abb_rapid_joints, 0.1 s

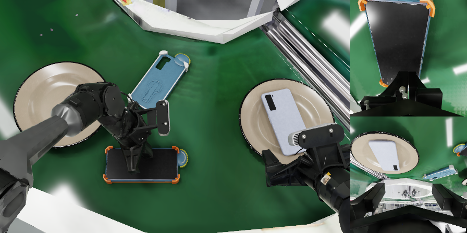R joints 13 63 -42 13 33 -17, 280 -197 192, 62 26 -74, -40 92 -1, 83. L joints -23 106 -65 -29 54 72, 288 88 51, -7 -38 -92, 97 18 -15, 0. Camera 11 8 871, 41 3 -91, 14 -99 3
T_ROB_R: MoveAbsJ [13.4,62.9,-41.9,13.2,33.3,-17.1], vmax, fine, tool0;
T_ROB_R: g_MoveTo 83.4;
T_ROB_L: MoveAbsJ [-23.0,106.4,-65.0,-28.7,54.5,71.9], vmax, fine, tool0;
T_ROB_L: g_MoveTo 0.0;

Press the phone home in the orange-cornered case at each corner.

T_ROB_R: g_MoveTo 83.8;
T_ROB_L: MoveAbsJ [-18.4,102.3,-59.9,-26.2,57.8,76.3], vmax, fine, tool0;
